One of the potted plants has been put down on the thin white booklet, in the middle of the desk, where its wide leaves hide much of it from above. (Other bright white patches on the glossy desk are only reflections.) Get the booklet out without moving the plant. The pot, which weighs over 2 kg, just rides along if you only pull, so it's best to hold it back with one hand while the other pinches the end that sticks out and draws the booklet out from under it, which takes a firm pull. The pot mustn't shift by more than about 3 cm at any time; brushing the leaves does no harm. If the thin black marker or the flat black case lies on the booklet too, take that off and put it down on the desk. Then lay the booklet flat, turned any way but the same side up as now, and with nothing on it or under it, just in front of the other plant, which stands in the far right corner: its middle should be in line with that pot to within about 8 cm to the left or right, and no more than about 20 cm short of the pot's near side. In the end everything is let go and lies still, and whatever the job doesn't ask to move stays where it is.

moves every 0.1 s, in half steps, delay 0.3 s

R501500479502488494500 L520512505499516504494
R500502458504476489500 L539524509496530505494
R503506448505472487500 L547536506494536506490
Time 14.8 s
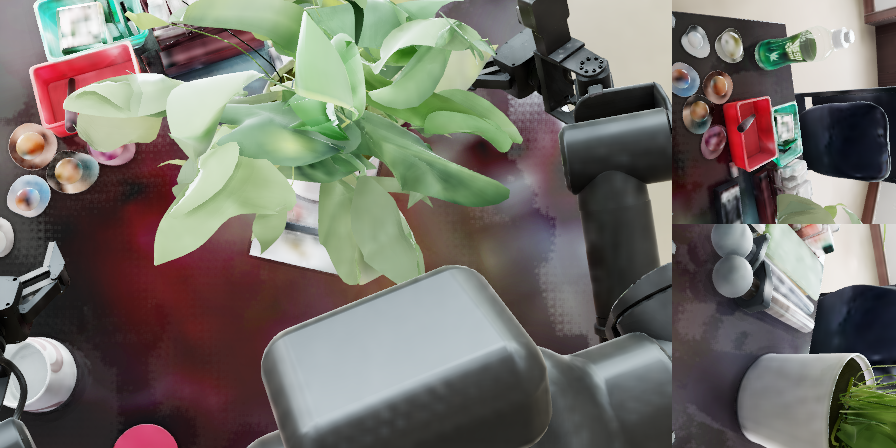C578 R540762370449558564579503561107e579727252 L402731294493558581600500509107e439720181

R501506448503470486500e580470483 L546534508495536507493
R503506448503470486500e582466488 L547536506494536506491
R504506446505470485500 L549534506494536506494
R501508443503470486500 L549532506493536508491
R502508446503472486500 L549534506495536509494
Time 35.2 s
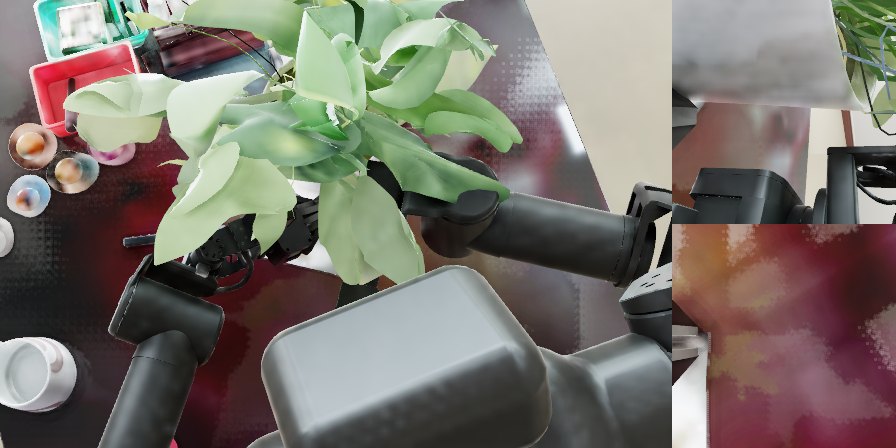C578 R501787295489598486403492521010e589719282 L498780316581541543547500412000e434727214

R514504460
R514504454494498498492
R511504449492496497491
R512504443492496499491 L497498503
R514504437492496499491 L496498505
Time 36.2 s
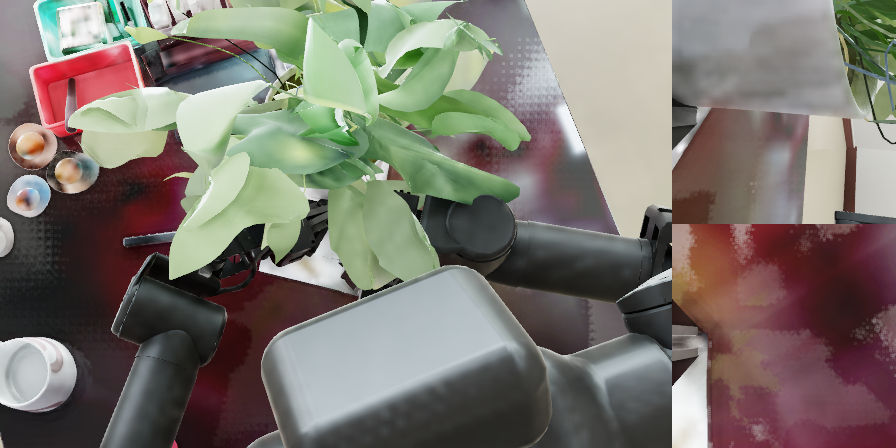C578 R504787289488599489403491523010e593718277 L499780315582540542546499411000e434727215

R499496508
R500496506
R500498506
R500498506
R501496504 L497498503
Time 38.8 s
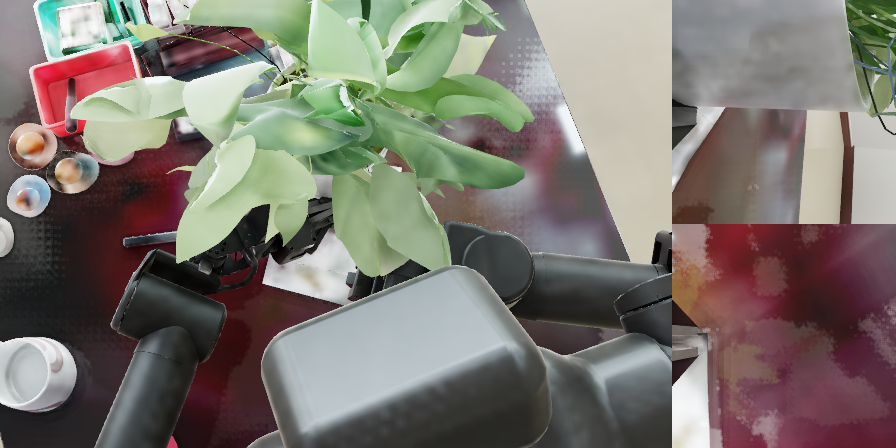C578 R506784283485599497404486525010e598718271 L500779316582540541545498411000e433727216

R499504504496500499492 L499498502
R499508502491498497492 L499496502
R501510496489496496492 L499496504
R503510492489496496492 L499494504
R502508488489496494492 L499492504
R504508482487496494492 L498490506
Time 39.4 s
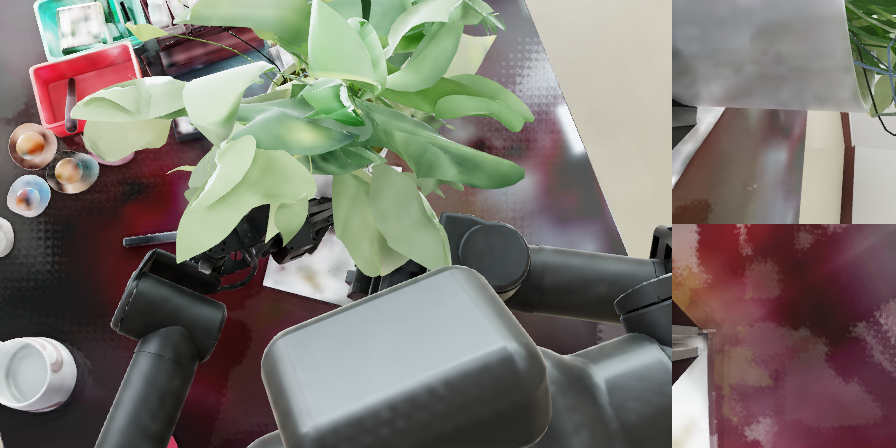C578 R506785283486599492404489524009e597718273 L500779316582540541545498411000e433727216

R504506476491496497492 L498492506
R505502472494496498492 L497490508
R507502467 L497490508
R509502461494496498492 L497488508
R509504455494496498492 L497488508
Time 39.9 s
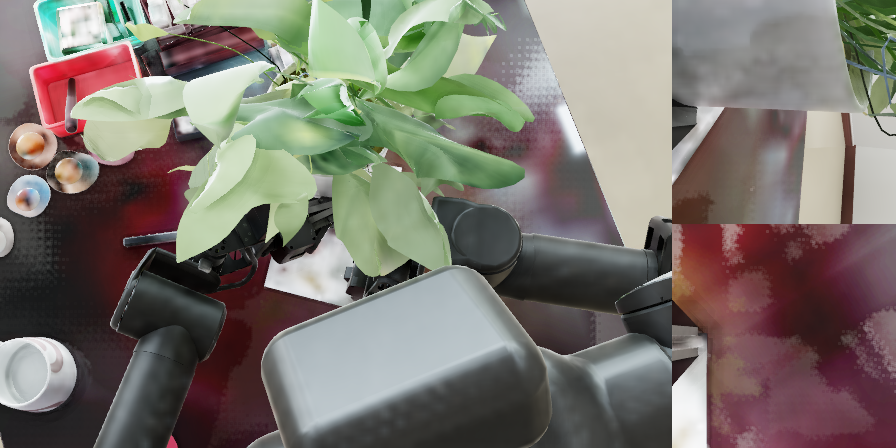C578 R506787283489598486403493524009e595718274 L500779316582540541545498411000e433727216

R511506451492496497492 L497488508
R511506451492496499492 L498490506
R512504453494496500492 L496490505
R513504451492496497492 L496490505
R511504449492496497492 L496492505
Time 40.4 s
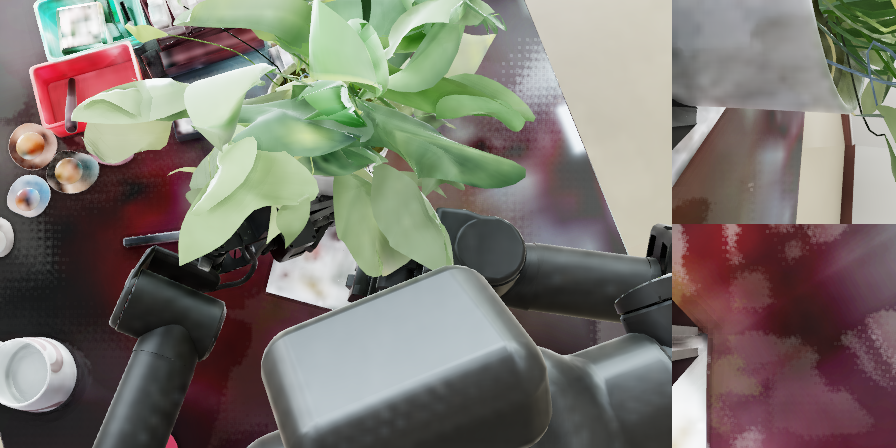C578 R507786280489598487403492524009e596718272 L500778316582540540545498411000e433727216

R512504447492496497492 L496494505
R513504445492496497492 L497494503
R513504445492496497492 L497496503
R514504441492494497492 L497496503
R515502439492494497492 L497496503
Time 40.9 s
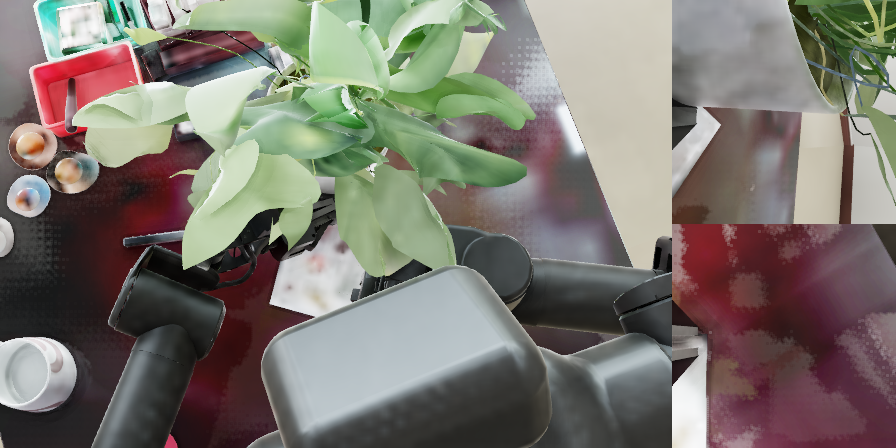C578 R508786276488598487403492524009e598718270 L500776316582540541545498411000e433727216

R516500436492496497492 L497498503
R515500438492496497492 L497498503
R514500441492496497492
R512500447492496497492
R509500456492496499492
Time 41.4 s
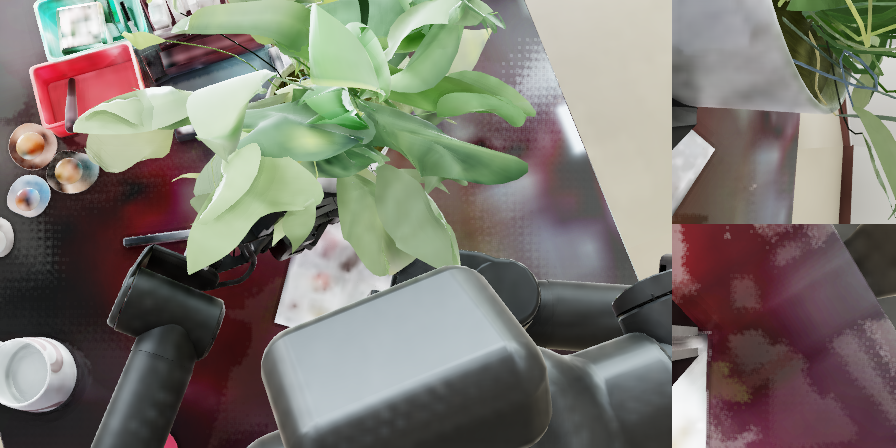C578 R510786269489599487403492524009e600717266 L500775316582540541545498411000e432727215

R509500461492496499492 L500498500
R509500461494496498492
R509500461494496498492
R510500459492496497492
R510500459492496497492
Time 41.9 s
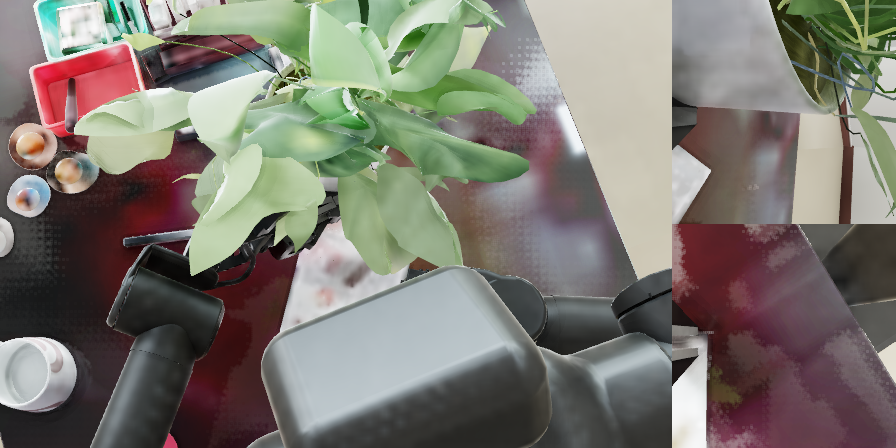C578 R511786264488598487403492524009e602717264 L500775317582540541545498411000e432727215

R506500470 L500498500
R503498486
R502498488
R501500492
R501500492
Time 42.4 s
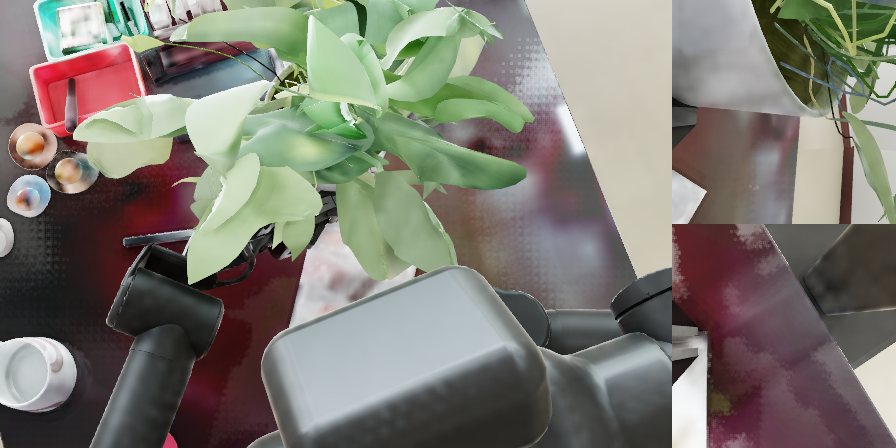C578 R513786258490598484403494523009e602717262 L499775317582540541546498411000e432727215

R501500492
R501500492
R502500494
hold
hold
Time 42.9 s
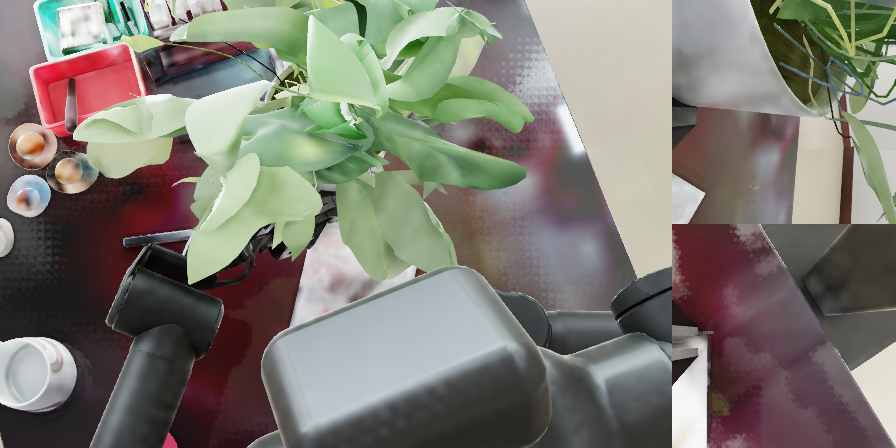C578 R513786258490598484403494523009e602717262 L499775317582540541545498411000e432727215

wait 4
R528498510502498501492 L489492477
R557496520502496501492 L480484453
R550498522 L482496454
R546498525502496501492 L479488457
R556496528 L466476452
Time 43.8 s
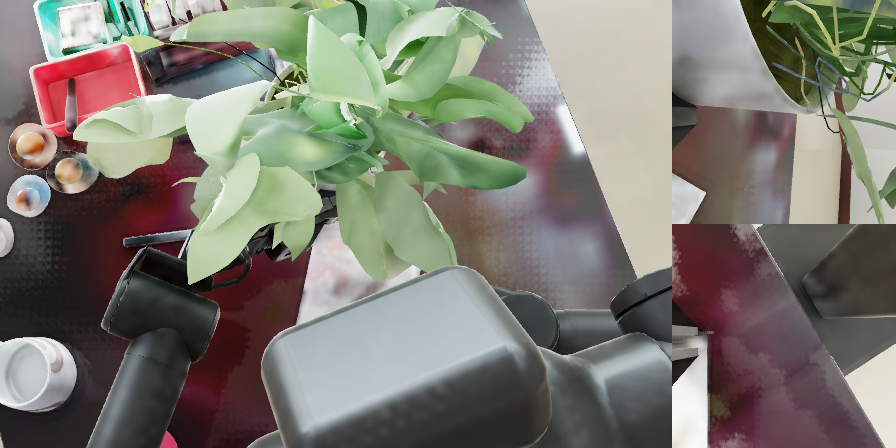C578 R517785258490598483402493521009e606714263 L498773315582539542546499411000e430726213

R555498530503498499492 L466482457
R550498532503496499492 L471486460497498501500
R555498538502494501492 L470484460497496501500
R549500541 L475490464
R546498546504496499492 L474494465495488502500
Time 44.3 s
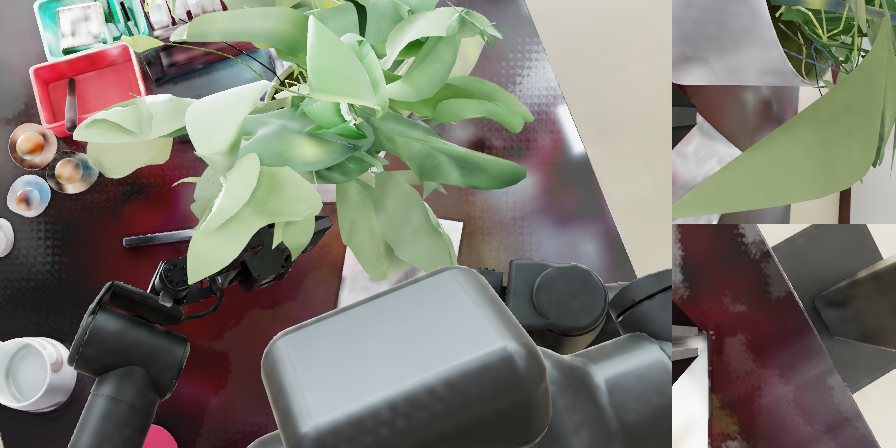C578 R530785263490598483402493518009e617703268 L490768305582539542546499411000e423721202

R548498551503494499492 L468494464494476504500
R549500555503494499492 L472498459495478502500
R548502557504494499492 L476502460493480502500
R552502558504494499492 L475502464492476504500
R554500559503496499492 L475502462492478504500
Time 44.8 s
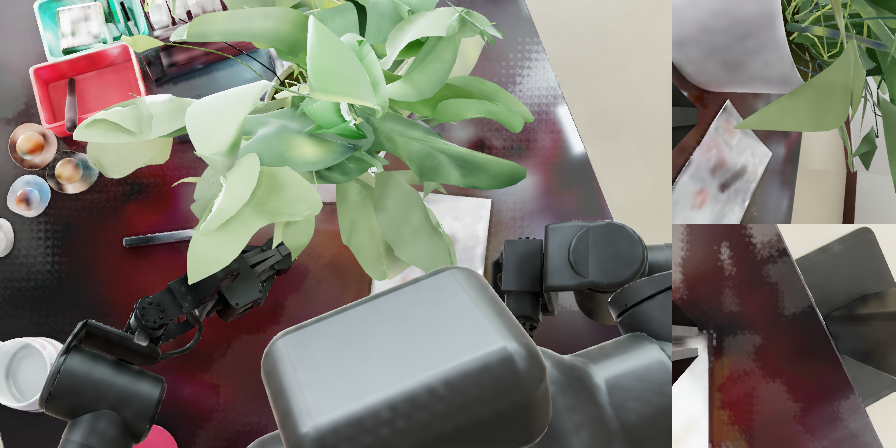C578 R543784272491598482401493512009e624691275 L482764297575542551557499418000e419715190

R553500561503496499492 L478504460492478504500
R552500563503494499492 L475504464494476504500e519474445
R549500561503494499492 L480504466493478502500e522476448
R543500566504494499492 L478504467493476502500
R539500571504494499492 L475502464492474504500
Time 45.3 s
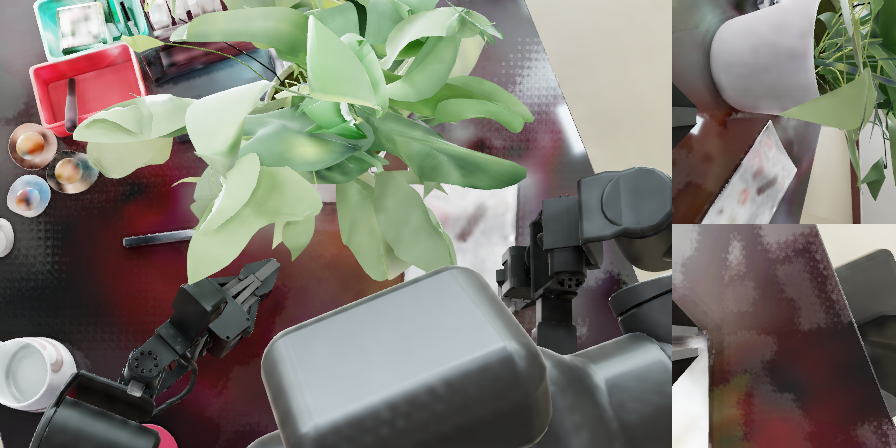C578 R556785284492598482400493506009e627680281 L474763290560547564574498432000e419708177

R531500564 L478504465492478504500
R525500568502496501492 L480502466493478502500
R521500573502494501492 L474502465494472504500
R515500573 L480504467495476502500
R507498572504498501492 L482504466493478502500
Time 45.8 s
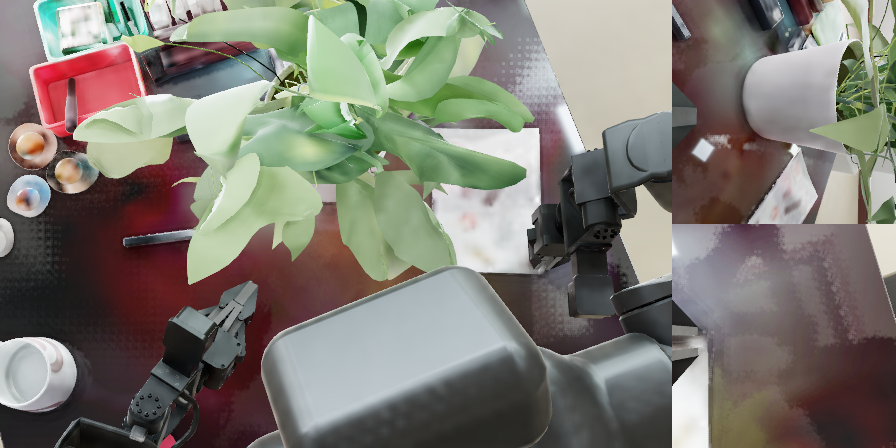C578 R565785297493598482400493501009e627676284 L467763284545552573586498448000e423702166

R501498577502496501492 L476502466492476504500
R499498576504496501492 L480502467493478502500
R493498574 L490504480496488501500
R489498579502496501492 L499504491
R485498579e456542529 L501504496
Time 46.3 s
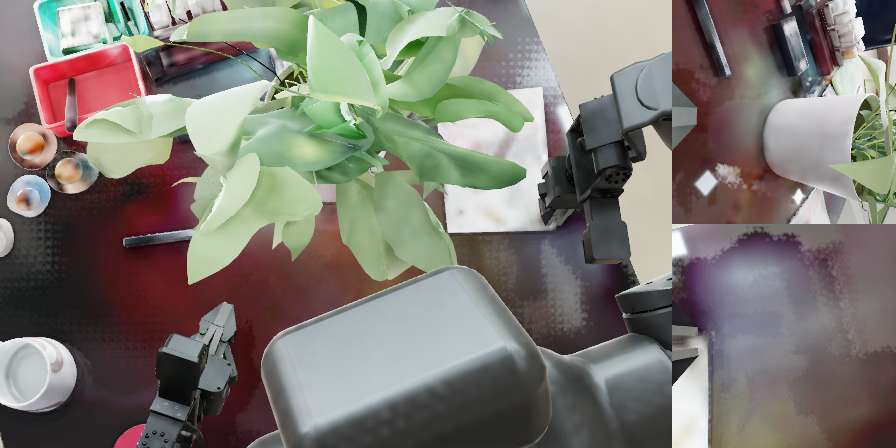C578 R570785314494598481400493495009e623682288 L459763276523557579596500472000e430695157

R485498579504498501492 L503504497
R484498581504496501492 L503504497
R482498581 L504504495
R483498574502498501492 L504504495
R486498565502496501492 L503502497
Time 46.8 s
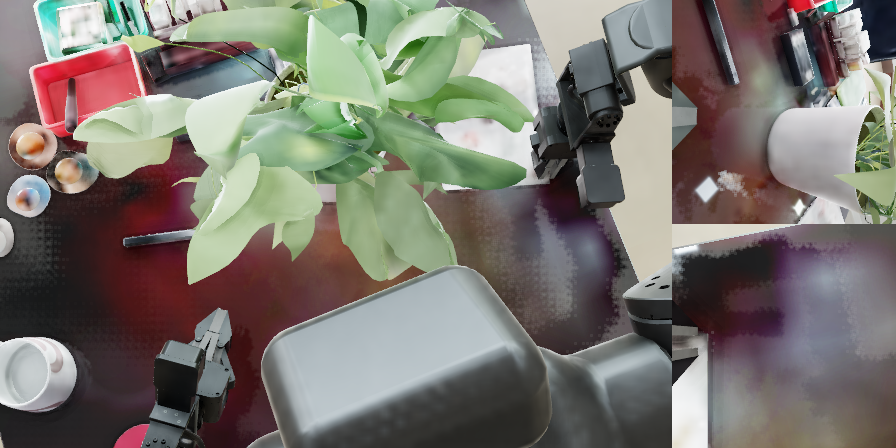C578 R568785331495598481401493491009e613691295 L458763275521557579597500475000e432693155

R487496557
R489496545
R492498529
R492500523
R492502523
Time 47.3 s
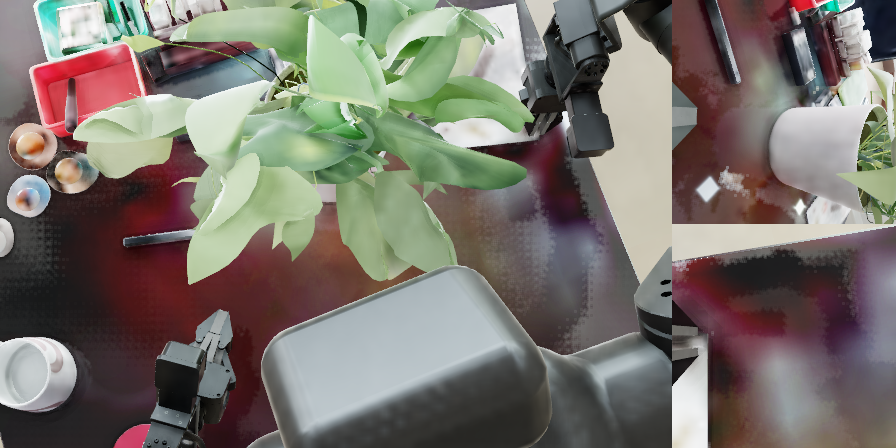C578 R565785346495598482401493488009e600694305 L459763275521558579597500475000e433693155

R490502522
R492500518
R492500516e485486518
R492500516e485484518
R499500516
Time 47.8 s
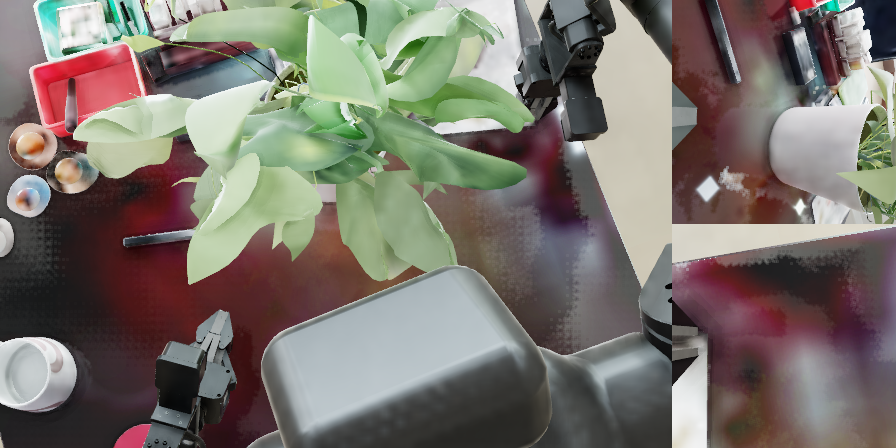C578 R564786351495598482401493488009e595693309 L459763275521558579597500475000e433693155

R497502516
R494500511
R495498507
R498498506
R499498504
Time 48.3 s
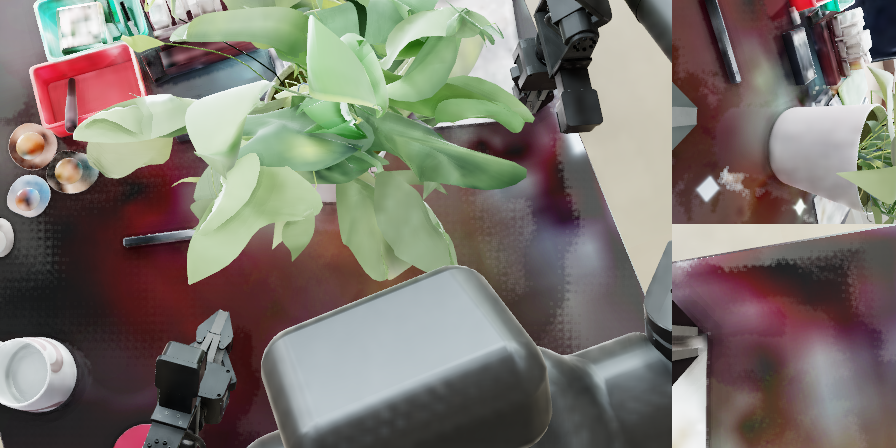C578 R563787353495598482401493488009e591691312 L459763275521558579597500475000e433693155

R499498504
hold
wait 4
R499500502500498500527
R499500502500498500527
R498500499500500500521
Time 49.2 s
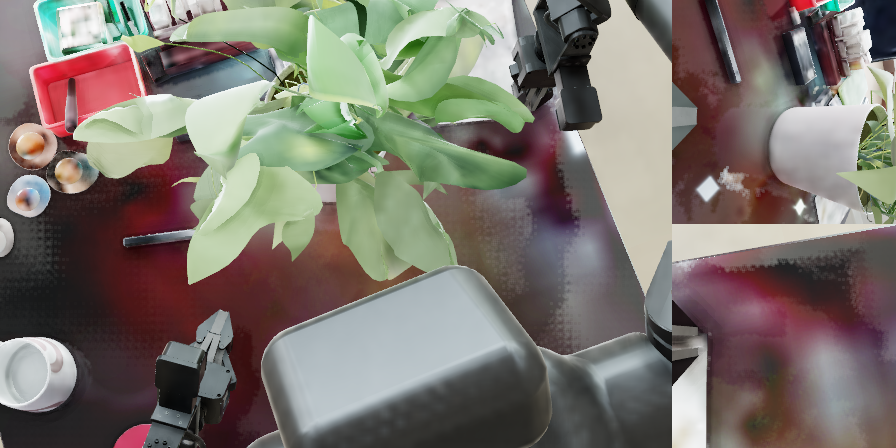C578 R563786354495598482401493488009e591691313 L459763275521558579597500475000e433693155

R501502498500500500506
hold
hold
hold
hold
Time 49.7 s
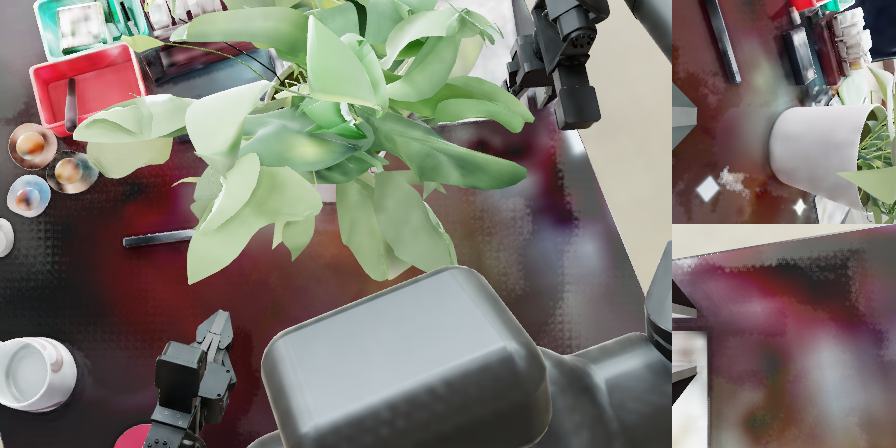C578 R562786354495598483401493487035e591691313 L459763275521558579597500475000e433693155

R504472495
R507444492
R527436478
R542440459
R558442448
R560440443
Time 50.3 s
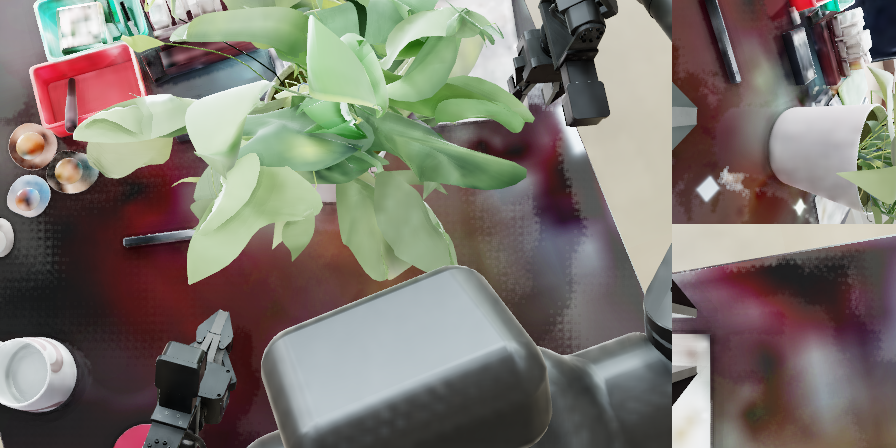C578 R564779353495598483401493488035e597689310 L459763275521558579597500475000e433693155

R538464464
R512492489
R494502498
hold
hold
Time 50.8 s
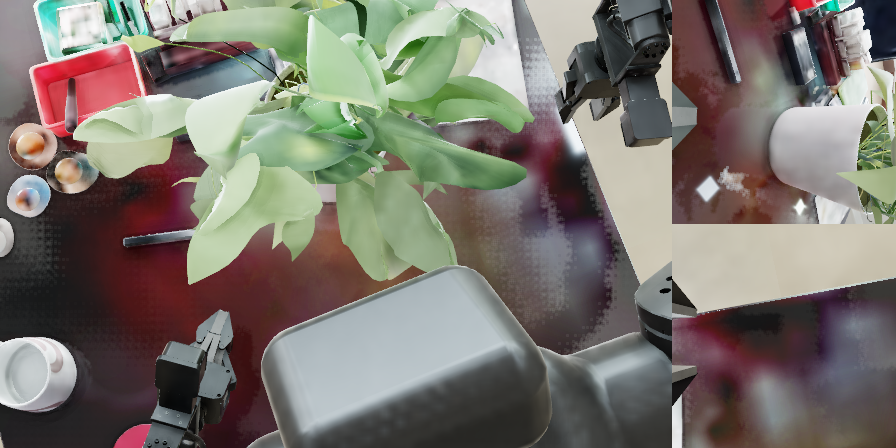C578 R575766343495598483401493487035e614680301 L459763275521558579597500475000e433693155

hold
hold
hold
hold
hold
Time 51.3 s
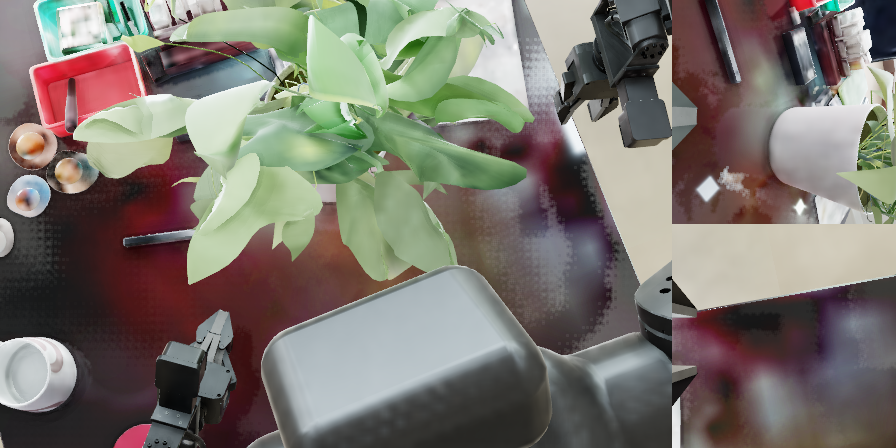C578 R575766343495598483401493487035e614681301 L459763275521558579597500475000e433693155

hold
hold
hold
hold
hold
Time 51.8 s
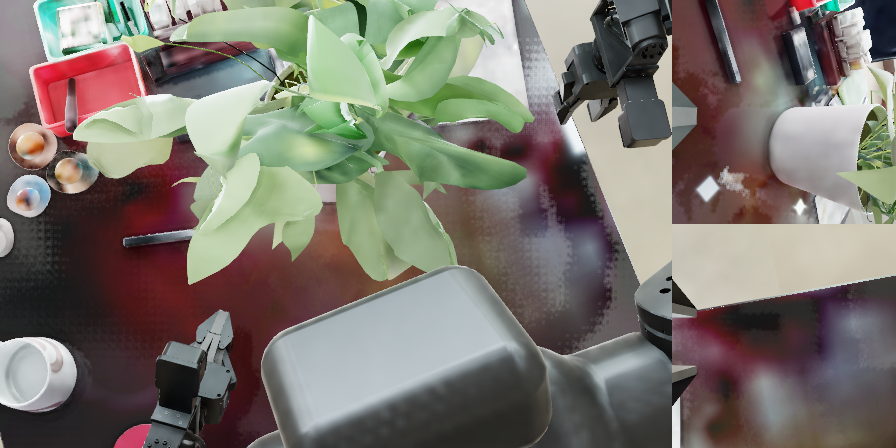C578 R575767343495598483401493487035e614681301 L459763275521558579597500475000e433693155

hold
hold
hold
hold
hold
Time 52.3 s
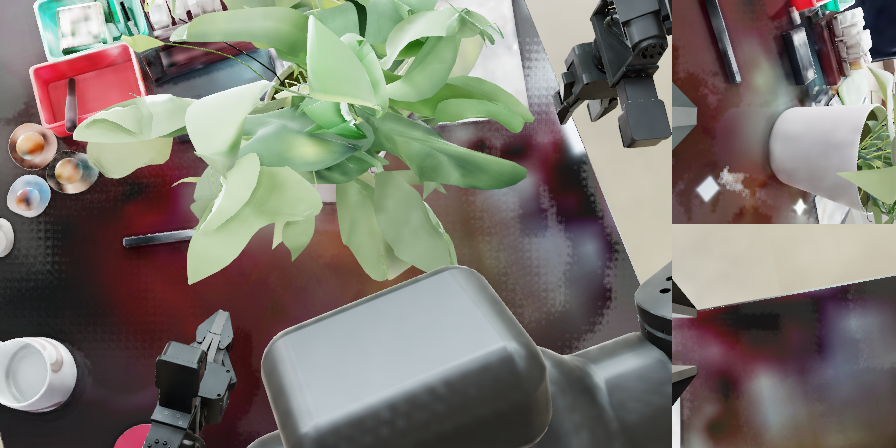C578 R575767343495598483401493487035e614681301 L459763275521558579597500475000e433693155

done
